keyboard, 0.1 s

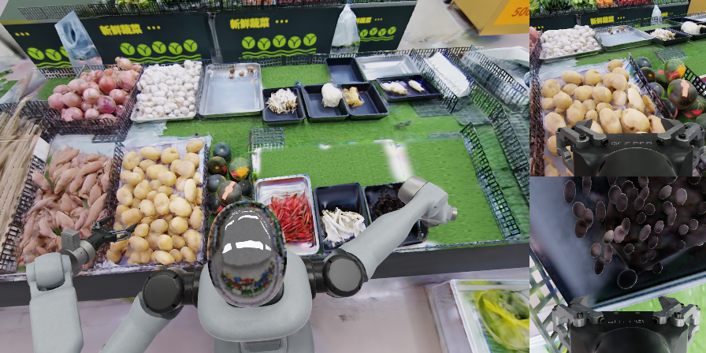R 735 1288 495, 22 96 15, 23 -20 95, 102. L -527 952 405, 23 58 78, 96 -1 -28, 102. Camera 1237, -1 85 53, 100 1 0

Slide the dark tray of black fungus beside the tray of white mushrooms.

-
